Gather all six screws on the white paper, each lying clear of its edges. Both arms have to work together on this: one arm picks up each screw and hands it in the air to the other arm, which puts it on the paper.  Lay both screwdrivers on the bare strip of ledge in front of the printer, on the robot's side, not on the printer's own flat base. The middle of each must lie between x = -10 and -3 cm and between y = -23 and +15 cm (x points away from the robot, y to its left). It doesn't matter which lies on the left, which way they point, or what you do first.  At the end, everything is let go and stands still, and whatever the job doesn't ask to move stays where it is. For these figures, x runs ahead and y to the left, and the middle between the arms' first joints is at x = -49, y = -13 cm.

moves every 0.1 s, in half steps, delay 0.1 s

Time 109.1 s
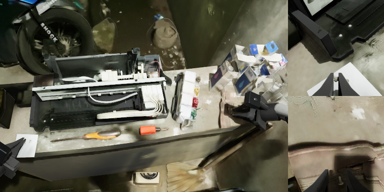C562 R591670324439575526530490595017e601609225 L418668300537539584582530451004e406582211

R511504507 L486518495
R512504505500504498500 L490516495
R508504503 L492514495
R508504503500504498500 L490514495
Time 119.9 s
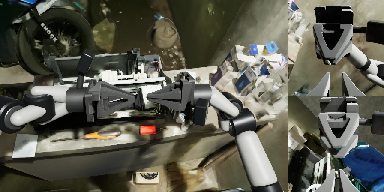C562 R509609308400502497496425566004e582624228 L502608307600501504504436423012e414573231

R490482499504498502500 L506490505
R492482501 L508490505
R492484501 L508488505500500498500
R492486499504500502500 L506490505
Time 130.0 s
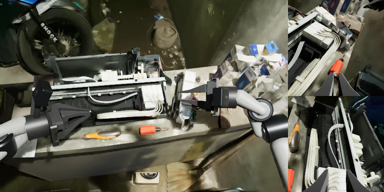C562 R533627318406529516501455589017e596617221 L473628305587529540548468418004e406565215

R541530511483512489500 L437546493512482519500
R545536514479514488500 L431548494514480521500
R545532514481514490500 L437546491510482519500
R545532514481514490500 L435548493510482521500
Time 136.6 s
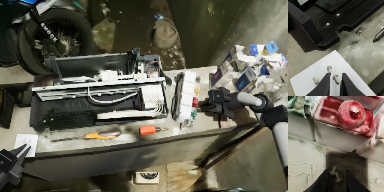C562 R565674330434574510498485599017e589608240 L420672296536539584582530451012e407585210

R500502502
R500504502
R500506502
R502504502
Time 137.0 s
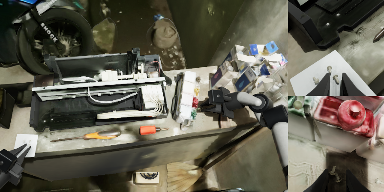C562 R565674330434574510498485599017e589608240 L420672296536539584582530451012e407585210

R502504500
R502504500
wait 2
R502504500
R502504500
hold
R502502502
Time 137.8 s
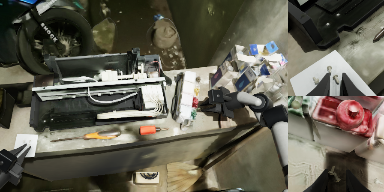C562 R565674330434574510498485599018e588608241 L420672296536539584582530451012e407585210

R500504500
R500504500500502500495
R500504500500502500495
R498502498500500500493
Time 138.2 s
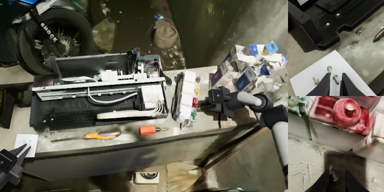C562 R565674331434574511498484599014e588608241 L420673296536539584582530451012e407585210

R498502496500498500495
R500502496500500500495
R498502498500500500495
R498502498
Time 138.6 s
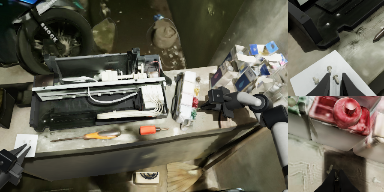C562 R565674331434574511499484599004e589609240 L420673296536539584582530451012e407585210

hold
hold
R500502498498500500506
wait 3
R502498498
R504498498
R506494498500508500500
R506492500500514500500
R510496495500524500500
R507500493500530502500
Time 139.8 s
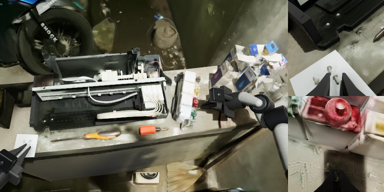C562 R566673332435574517507484598004e591610237 L420673296536539584582530451011e407585210

R505502490498532502500
R507506491498534500500
R507500493500534500500
R508496495500536502500
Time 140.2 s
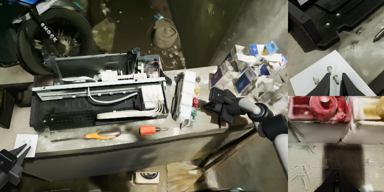C562 R568673331442574534534484593004e596613226 L420673296536539584582530451011e407585210

R508498495500536502500
R503500494500534502500
R503500494500534502500
R504498496500534502500
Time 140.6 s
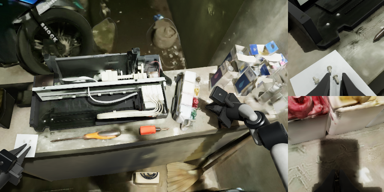C562 R570673331452574547554484582004e597616220 L420673296536539584582530451011e407585210

R504496496500534502500
R500496498500534504500
R496498498500528504500
R494500497500524504500
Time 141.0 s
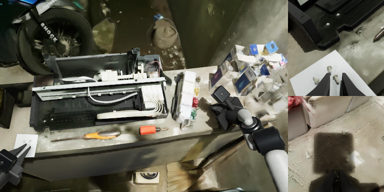C562 R573673331465574557573483566004e595620216 L420673296536539584582530451011e407585210

R494498498502516504500
R492498499502508504500
R494498498
R494496500
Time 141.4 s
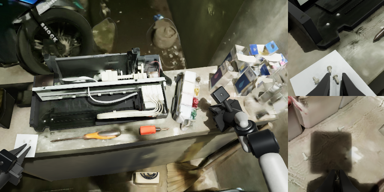C562 R573674330471574561579483559004e592623215 L420673296536539584582530451011e407585210

R494494500
R494494500
R494494500
R494494500
R494494500
R496496500
hold
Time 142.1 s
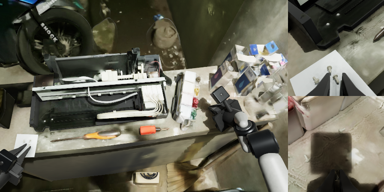C562 R572673330470573561579484558004e592624215 L420673296536539584582530451011e407585210

hold
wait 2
R500500500500500500515
R500500500500500500515
R500500500500500500509
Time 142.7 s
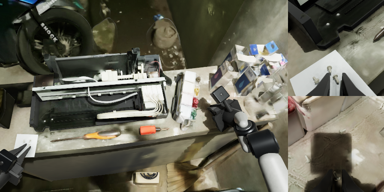C562 R572673330470573561580484558013e592624215 L420673296536539584582530451011e407585210

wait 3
R500498500500498500500
R500496500500496502500
R500494500500490506500
R502494498501486510500
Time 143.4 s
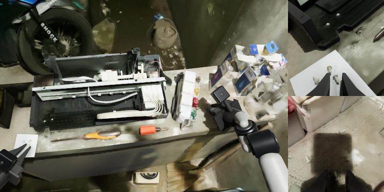C562 R572672331468573561579485559018e592623215 L420673296536539584582530451011e407585210

R508496495501480514500
R510500495503476518500
R509504493504474520500
R507504493502472520500
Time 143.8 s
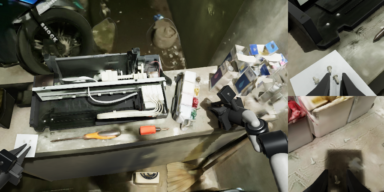C562 R572671330451566557571492570018e594622215 L420673296536539584582530451011e407585210

R508504495501476516500
R508496503503480514500
R506494503503486510500
R504496502502492506500
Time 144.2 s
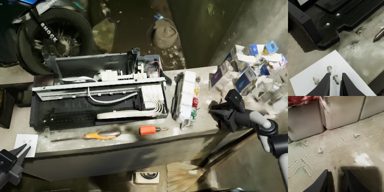C562 R573672329436559548559499581018e595620217 L420673296536539584582530451011e407585210

R498496502502494504500
hold
hold
hold
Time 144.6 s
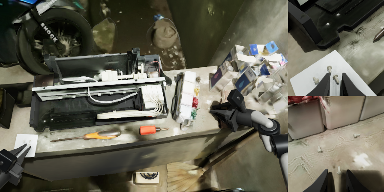C562 R574672329433557547557499582018e595620218 L420673296536539584582530451011e407585210

hold
hold
hold
hold
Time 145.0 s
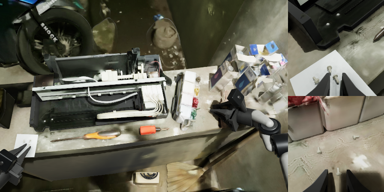C562 R574672329433557547557499582018e595620219 L420673296536539584582530451011e407585210

hold
R498504502
R495506506
R494506504
R494508504
R496510504
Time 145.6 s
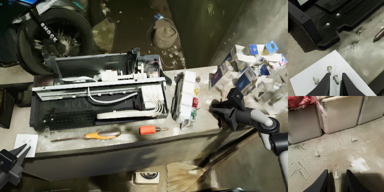C562 R573672330432556547557499582018e594620220 L420673296536539584582530451011e407585210

R496508502
R496506500
R500506498
R500506498
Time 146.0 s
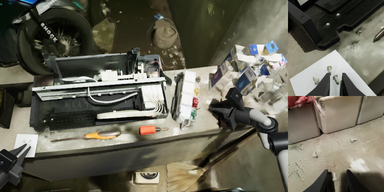C562 R573673331432556547557499582018e594620221 L420673296536539584582530451011e407585210

R498508498
R498508498
R498508498
R500506500
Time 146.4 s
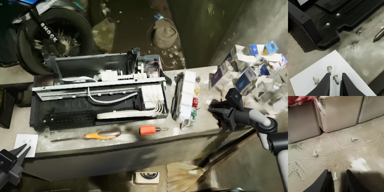C562 R573673331432556547557499582018e593620221 L420673296536539584582530451011e407585210

R500506500
R498506498
R498504498
R500504498
R498504498
R500504498
R500504498
R498504498
R500504498
R498504498
R498504498
R500504498
R500504498
R498504498
R498504498
R498504498
R500504498
R498504498
hold
hold
R500504498
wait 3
R500502500500500500495
R500502498500500500495
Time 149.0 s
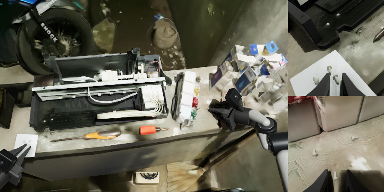C562 R573674331432557547557499582017e593620221 L420673296536539584582530451011e407585210

R500502498500500500493
R500502500500500500495
R500500500500500500495
R500502500498500500495
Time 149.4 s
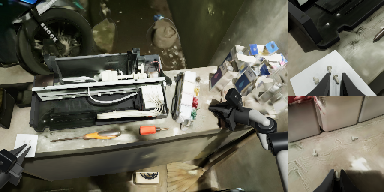C562 R573674331432557547557499582005e593620221 L420673296536539584582530451011e407585210

hold
hold
hold
R502500500500500500506
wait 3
R500498498 L504490502500502498500
R500496498 L510482501498504498500
R500486500504498502500 L529464506495508492500
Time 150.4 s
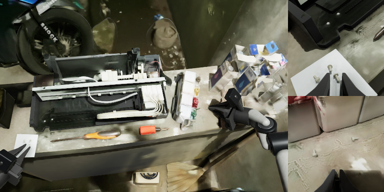C562 R572674331432557547557499582004e593620221 L420672296537540584581530450011e406584210

R498476502508496501500 L545452510491512487500
R498472498512490503500 L551448514489514483500
R500468496515488507500 L553448514489516483500
R502472496513490507500 L549458508491514485500
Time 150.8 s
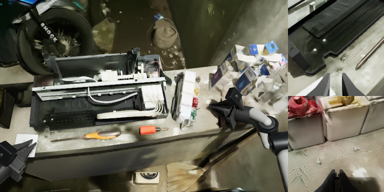C562 R571670331429553546552494585004e594620220 L429663297548541578579519441011e405577210

R497466484517486507500 L557456509486516481500
R486450473525480508500 L569450508482518477500
R475432460527478510500 L580436516484522475500
R464420453527476510500 L580436516484522475500
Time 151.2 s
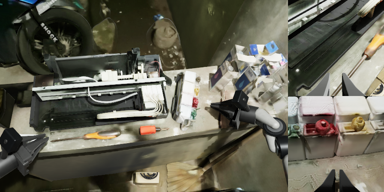C562 R569661327421543544542484590004e594620218 L442654299563540566572501431011e405571210

R454420452529474510500 L577440514484522475500
R448426454529476510500 L581436513484522475500
R433430461527476510500 L582436515484522475500
R425430470527476510500 L588430517486522473500
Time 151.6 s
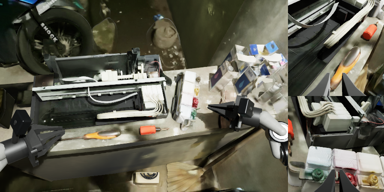C562 R559645319412529536527468591004e596622212 L456643300578537550559479422011e405567211

R416430479529474512500 L586434515484522473500
R408430481529474512500 L585436513484524475500
R407426486529474512500 L585432513484524473500
R411420487533476509500 L587432513484524473500
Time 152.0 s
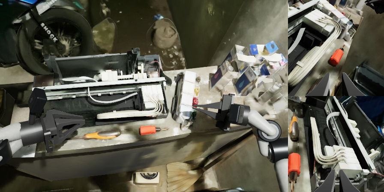C562 R542633314404517524514453587004e593624213 L472631303590527533542460418011e406567216

R411426487531476509500 L585434513484522473500
R410428485531474509500 L583436513484522473500
R410428485531476509500 L579438514486522475500
R413428487529478510500 L579436514486520477500
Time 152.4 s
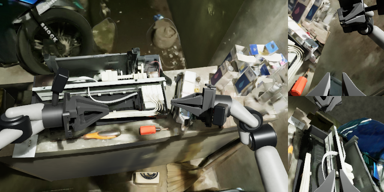C562 R523619310401507509502435576004e587625220 L488619305598512516520444420011e410570223

R425438488523480508500 L573440510488516481500
R435444491521484506500 L565446509491514485500
R458462497514492505500 L545462506495508490500
R470474496506496503500 L529474506498504494500
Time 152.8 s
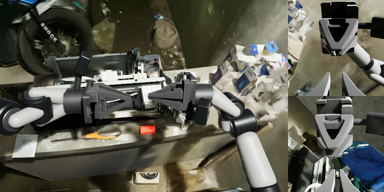C562 R509608308400502497497424565004e581625227 L501609307600501505505436423011e414573230

R488490499 L514486503
R494494498 L506492503
R498492500 L502494504
R498492500 L502496504
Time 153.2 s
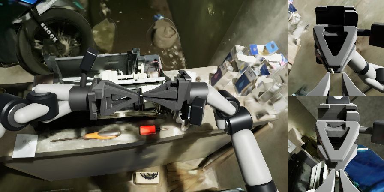C562 R506607307400501495496423564004e580625229 L504607307600500504503436424011e415574232

R498492500 L502496504
R498492500 L500494504
R498492500 L500496502
R500494500 L500496502
L502494502
L502494502
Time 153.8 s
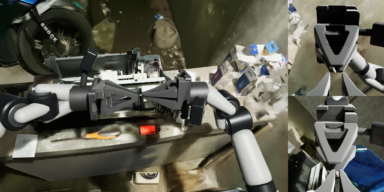C562 R506606307400501496496423564004e580625229 L504607307600500504503436424011e415574232

L502496502
L502496502
L502496502
L500496502
L500496502
L500496502
L500496502
L500496502
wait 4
L506500500
L510500499
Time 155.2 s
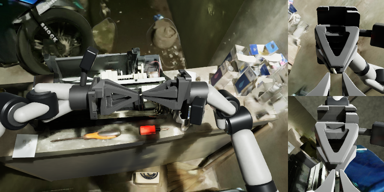C562 R506606307400501496497423564004e580625229 L504606308600500504503435424011e415574232

L512498497
L512498497
L510500497
L510500497
